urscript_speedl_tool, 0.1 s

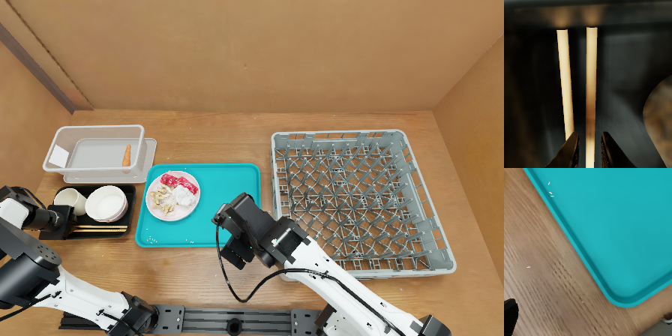R -32 665 153, -37 90 23, 54 1 84, 98. L -579 812 217, 0 99 14, 1 -14 99, 16. Camera 842, 0 88 47, 100 0 0

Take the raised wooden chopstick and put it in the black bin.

speedl(in_tool([0.000, 0.000, 0.000, 0.00, 0.00, 0.00]), a=5) # right
rq_move(0) # right
speedl(in_tool([-0.025, -0.020, -0.188, 0.11, -0.11, -0.01]), a=5) # left
rq_move(214) # left
